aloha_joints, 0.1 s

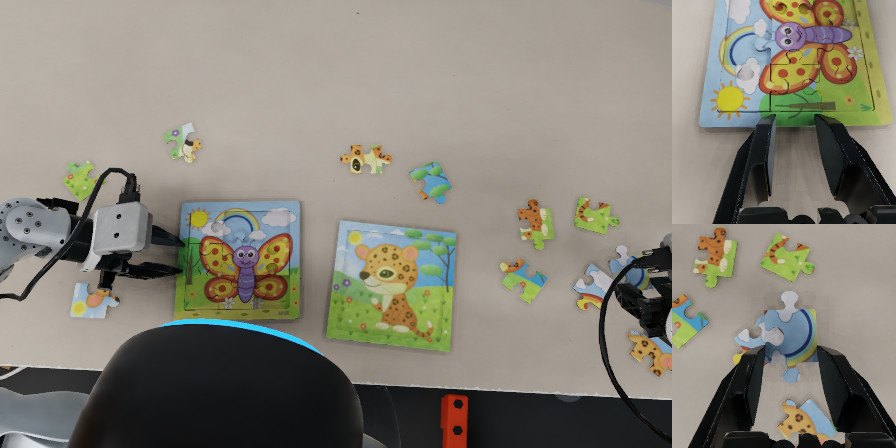R joints 1 -104 27 10 83 15 32, 243 -362 44, 53 16 -83, 29 -96 1, 39. L joints -30 86 -62 2 -46 -19 -49, 210 172 16, 11 -74 -67, -99 -15 1, 29. Camera 64 -44 672, 31 4 -95, 14 -99 0
[-0.532, 1.506, -1.076, 0.034, -0.800, -0.324, -0.854, 0.35, 0.015, -1.819, 0.475, 0.179, 1.443, 0.268, 0.562, 0.48]

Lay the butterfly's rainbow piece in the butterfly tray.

[-0.524, 1.502, -1.088, 0.033, -0.789, -0.307, -0.851, 0.36, 0.036, -1.863, 0.467, 0.030, 1.462, 0.224, 0.505, 0.43]
